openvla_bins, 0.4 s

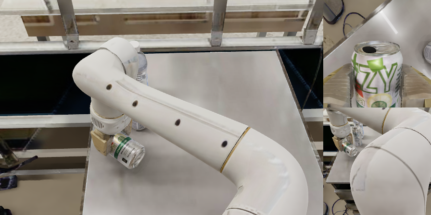R -118 88 841, -9 59 80, 60 -61 52, 63. Camera 771, 0 -63 -78

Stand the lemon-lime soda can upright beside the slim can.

132 126 125 136 113 136 82
